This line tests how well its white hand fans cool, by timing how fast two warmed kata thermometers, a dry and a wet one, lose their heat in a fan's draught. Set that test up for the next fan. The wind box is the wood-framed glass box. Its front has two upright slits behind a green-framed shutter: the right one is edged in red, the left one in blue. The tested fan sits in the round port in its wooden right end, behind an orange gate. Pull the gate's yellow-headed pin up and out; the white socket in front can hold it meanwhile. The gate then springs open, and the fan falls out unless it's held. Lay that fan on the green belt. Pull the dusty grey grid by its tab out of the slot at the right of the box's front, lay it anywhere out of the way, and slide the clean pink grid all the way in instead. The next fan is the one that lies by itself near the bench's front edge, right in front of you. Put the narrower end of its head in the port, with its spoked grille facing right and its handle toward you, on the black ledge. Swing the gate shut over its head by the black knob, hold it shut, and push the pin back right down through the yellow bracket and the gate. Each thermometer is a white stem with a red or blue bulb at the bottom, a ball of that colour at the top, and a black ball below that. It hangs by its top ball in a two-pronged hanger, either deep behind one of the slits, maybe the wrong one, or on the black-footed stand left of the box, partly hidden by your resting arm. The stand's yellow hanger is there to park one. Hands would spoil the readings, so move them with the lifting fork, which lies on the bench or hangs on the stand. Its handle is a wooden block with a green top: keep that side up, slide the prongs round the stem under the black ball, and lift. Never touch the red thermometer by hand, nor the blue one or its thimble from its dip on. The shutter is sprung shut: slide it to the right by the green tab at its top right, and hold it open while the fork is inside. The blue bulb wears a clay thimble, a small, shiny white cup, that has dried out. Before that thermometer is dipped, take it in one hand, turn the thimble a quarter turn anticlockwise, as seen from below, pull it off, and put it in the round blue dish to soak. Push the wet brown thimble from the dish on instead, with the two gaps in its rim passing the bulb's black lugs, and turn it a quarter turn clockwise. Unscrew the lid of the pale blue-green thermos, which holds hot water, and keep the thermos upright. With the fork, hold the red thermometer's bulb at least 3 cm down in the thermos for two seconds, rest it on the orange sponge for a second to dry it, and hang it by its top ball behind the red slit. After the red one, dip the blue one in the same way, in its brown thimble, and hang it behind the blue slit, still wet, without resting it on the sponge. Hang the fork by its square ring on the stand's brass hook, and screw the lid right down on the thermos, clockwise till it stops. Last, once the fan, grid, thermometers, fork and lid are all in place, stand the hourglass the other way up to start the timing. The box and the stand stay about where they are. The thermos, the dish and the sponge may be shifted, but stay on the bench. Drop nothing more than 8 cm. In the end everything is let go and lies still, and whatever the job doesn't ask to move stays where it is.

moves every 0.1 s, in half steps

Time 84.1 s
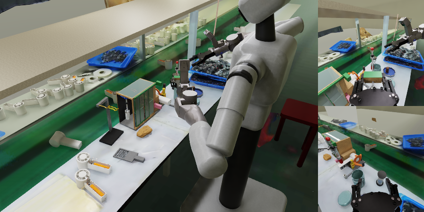C533 R546654601410542489488500599069e681599597 L524645533491510599600500509050e545634388

L479540378514474502490e542386421
L481548381514464504490e549418446
L484558385508446499490
L481560391504432499490
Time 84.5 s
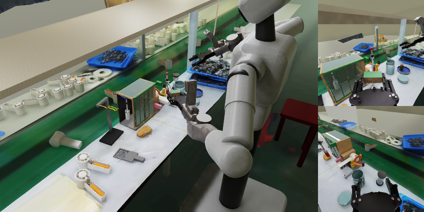C533 R546654601410542489488500599069e681599597 L518653509459498591591504541050e557620377

L479550397503430494490
L470548402497432490490
L459542408496456487490
L450534413496480487490
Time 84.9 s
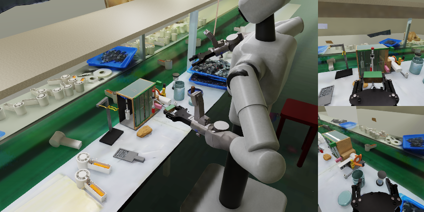C533 R546654601410542489488500599069e681599597 L512661491428502570570499572050e575624376

L441530426496508498490
L441532440501526504490e415430487
L453542460501526506490e439472500
L465550473499516506490
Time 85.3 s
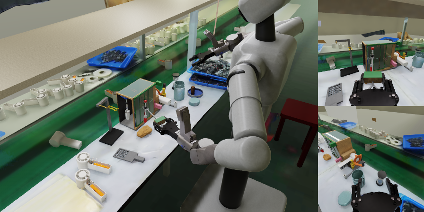C533 R546654601410542489488500599069e681599597 L501668479436502577577498564050e562612373

L481544492500508504490
L490538503
L495518505
L498504504
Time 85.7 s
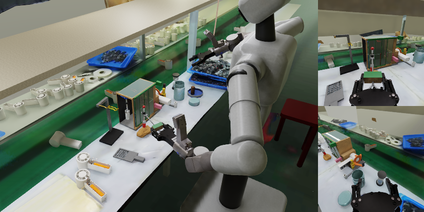C533 R546654601410542489488500599069e681599597 L498675478439502579579499561050e561617375

hold
hold
hold
L502506500
L502512500
